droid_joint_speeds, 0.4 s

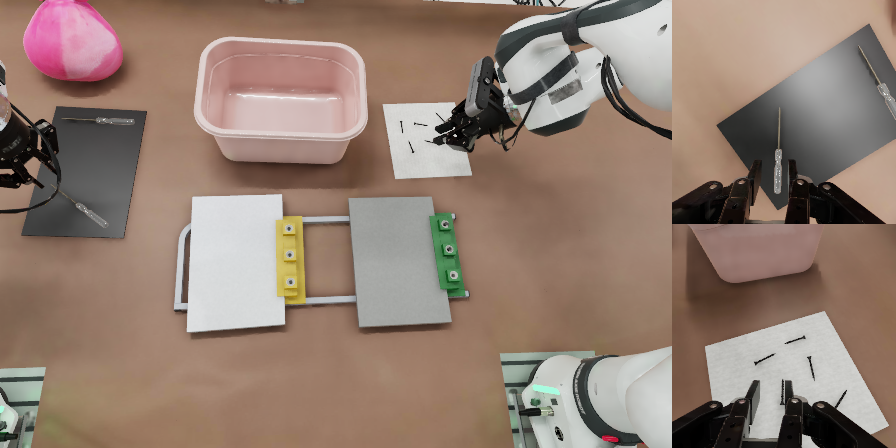R joints 16 22 -3 -130 75 150 -127, 542 -345 56, 16 51 -84, 96 -29 1, 25. L joints -32 -6 16 -154 1 149 -70, 399 419 118, 0 0 -100, 80 -60 1, 27. Camera 10 -9 859, 37 -11 -92, -4 -99 10

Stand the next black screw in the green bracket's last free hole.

[-0.04, 0.00, 0.04, 0.00, -0.01, 0.01, 0.00, 0.70, 0.00, 0.00, 0.00, 0.00, 0.00, 0.00, 0.00, 0.68]
